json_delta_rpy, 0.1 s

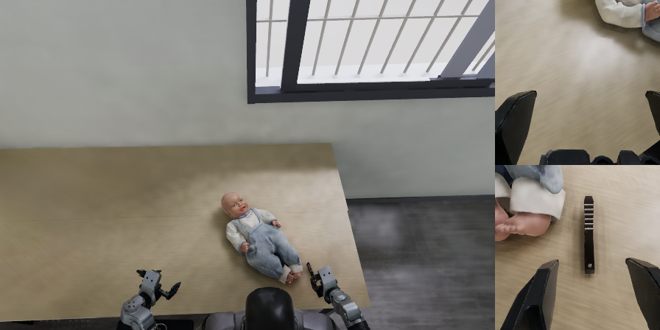R 190 -213 59, 60 23 -76, 35 -94 -1, 50. L 162 337 183, 69 -42 -58, -47 -88 7, 81. Camera -82 45 1227, 57 2 -82, 1 -100 -1

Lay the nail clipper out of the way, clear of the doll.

{"right": {"position": {"x": 0.8, "y": 1.1, "z": -3.9}, "grip": 0.61}}
